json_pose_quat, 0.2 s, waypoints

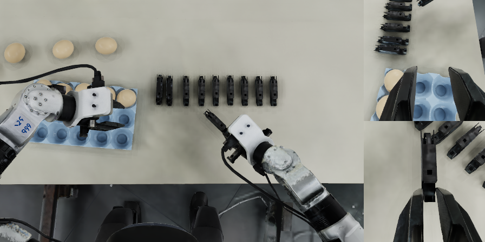R 266 -155 46, 48 49 -73, 72 -70 1, 13. L 286 80 130, 1 -77 -63, -100 -4 4, 33. Camera 152 -2 864, 17 -6 -98, 0 -100 6
{"right": {"position": [0.266, -0.155, 0.046], "rotation": [0.139, -0.855, -0.364, -0.342], "gripper": 0.013}, "left": {"position": [0.286, 0.080, 0.130], "rotation": [0.308, 0.657, -0.620, 0.297], "gripper": 0.033}}

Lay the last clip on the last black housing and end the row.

{"right": {"position": [0.279, -0.180, 0.047], "rotation": [0.113, -0.878, -0.307, -0.349], "gripper": 0.000}, "left": {"position": [0.268, 0.095, 0.126], "rotation": [0.273, 0.686, -0.614, 0.279], "gripper": 0.034}}
